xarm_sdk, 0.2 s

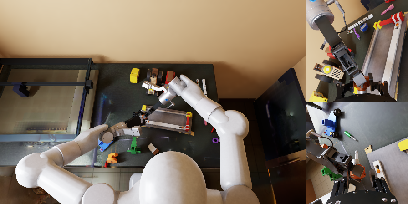R 454 88 120, -31 63 -71, 68 -37 -63, 44. L 445 102 114, 55 -77 -33, -74 -26 -62, 29. Camera 36 52 1191, 42 0 -91, 0 -100 0
right.set_servo_cartesian([454.1, 88.2, 120.3, -138.2, -18.2, 45.6])
right.set_gripper_position(529)
left.set_servo_cartesian([444.8, 101.8, 113.8, -117.9, -45.1, -124.1])
left.set_gripper_position(355)

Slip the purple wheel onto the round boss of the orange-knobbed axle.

right.set_servo_cartesian([450.9, 92.8, 116.8, -137.8, -18.2, 45.4])
right.set_gripper_position(524)
left.set_servo_cartesian([444.7, 101.9, 113.7, -118.0, -45.2, -124.0])
left.set_gripper_position(0)
